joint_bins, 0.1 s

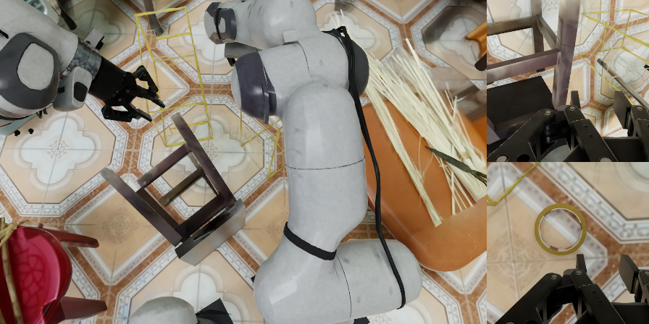R joints -21 57 1 -75 2 126 13, 662 -384 164, -10 8 -99, 59 81 1, 39. L joints 68 52 -90 -118 24 112 142, 499 -35 436, -24 -44 -87, 12 -90 42, 39. Camera 66 -17 1058, 32 -19 -93, -52 -86 0

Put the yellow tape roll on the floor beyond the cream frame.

128 128 128 128 128 128 128 114 128 128 128 128 128 128 128 113
